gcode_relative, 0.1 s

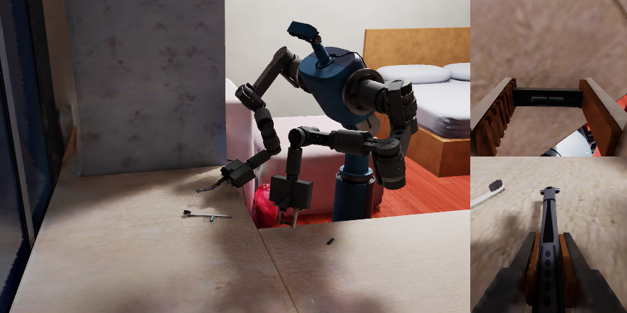R 486 -51 44, 91 11 -40, 12 -99 -2, 11. L 353 324 52, 12 10 -99, 63 -77 0, 39. Camera 1032 1677 835, -32 -88 -34, -94 34 0

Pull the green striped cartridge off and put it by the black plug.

T1 G91 G1 X2.7 Y-6.6 Z-5.9 A-0.4 B0.1 C-1.1 S0.0
T2 G91 G1 X-16.1 Y7.3 Z-4.4 A-0.8 B1.1 C1.0 S0.0
